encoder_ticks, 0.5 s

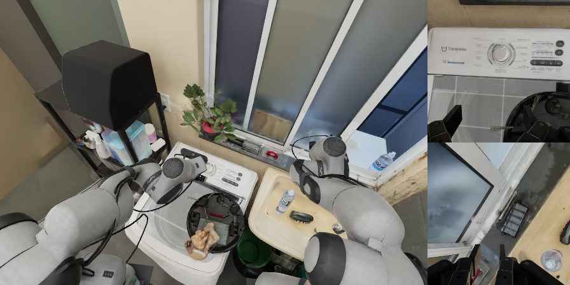R joints -7 -10 -10 -138 -19 161 75, 574 -508 505, 49 -24 -84, -86 -27 -43, 28. L joints 0 -16 -34 -151 4 162 -24, 447 61 433, 45 -10 -89, -27 -96 -3, 81. Camera -51 -57 1315, 63 4 -78, 10 -99 3
1972,1937,1931,474,1836,3874,2904,28,2045,1861,1660,331,2096,3893,1780,81

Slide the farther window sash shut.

1851,1963,2051,570,1528,3873,3447,10,2084,2257,1569,635,2637,3812,1340,68
